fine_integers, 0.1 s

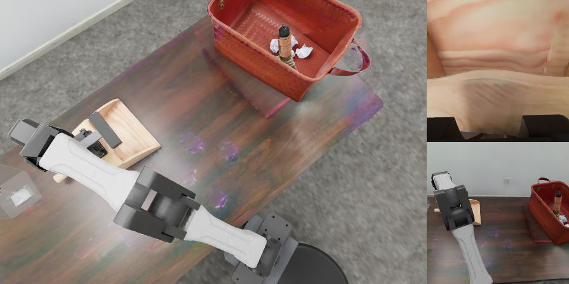R -84 533 31, 9 17 -98, -30 -93 -19, 20. Camera 13 162 757, 21 13 -97, 55 -84 0
-8359,53274,3094,-29218,4633,-893,1966

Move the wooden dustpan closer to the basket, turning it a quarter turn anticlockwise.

-7656,49843,5454,-29437,2470,-710,0
